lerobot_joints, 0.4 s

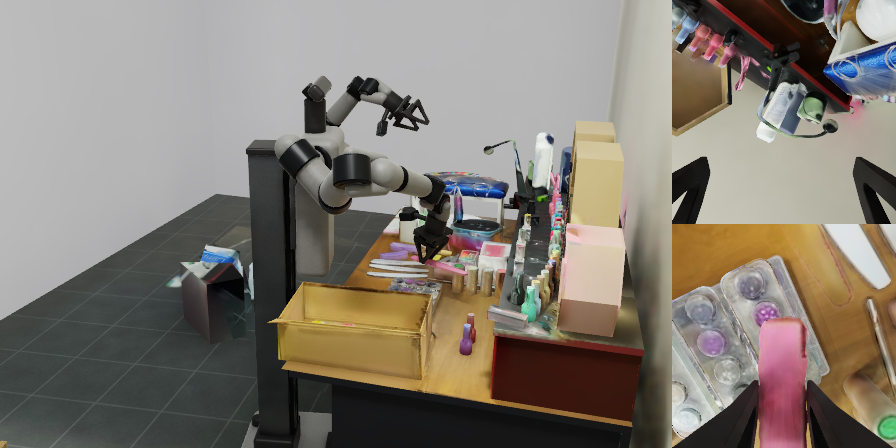R joints 40 130 68 -141 35 -5 -68, 350 -110 116, -19 14 -97, 59 80 -1, 30. L joints 43 70 127 -142 28 -36 -89, 322 253 409, 79 2 -61, -33 85 -41, 89. Torso joints 640. Base. Camera 309 -1974 890, -10 93 -34, 99 11 0
{"right_j1.pos": 40.1, "right_j2.pos": 130.3, "right_j3.pos": 67.7, "right_j4.pos": -140.9, "right_j5.pos": 35.5, "right_j6.pos": -5.0, "right_j7.pos": -68.3, "right_grip.pos": 33, "left_j1.pos": 42.7, "left_j2.pos": 70.2, "left_j3.pos": 127.0, "left_j4.pos": -141.9, "left_j5.pos": 28.4, "left_j6.pos": -35.8, "left_j7.pos": -89.2, "left_grip.pos": 99, "t1.pos": 640.0, "forward.pos": 0.0, "left.pos": 0.0, "turn_left.pos": 0.0}

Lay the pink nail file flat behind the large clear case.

{"right_j1.pos": 40.2, "right_j2.pos": 129.2, "right_j3.pos": 66.4, "right_j4.pos": -137.4, "right_j5.pos": 39.8, "right_j6.pos": 5.5, "right_j7.pos": -66.7, "right_grip.pos": 20, "left_j1.pos": 42.7, "left_j2.pos": 70.2, "left_j3.pos": 127.0, "left_j4.pos": -141.9, "left_j5.pos": 28.4, "left_j6.pos": -35.8, "left_j7.pos": -89.2, "left_grip.pos": 99, "t1.pos": 640.0, "forward.pos": 0.0, "left.pos": 0.0, "turn_left.pos": 0.0}
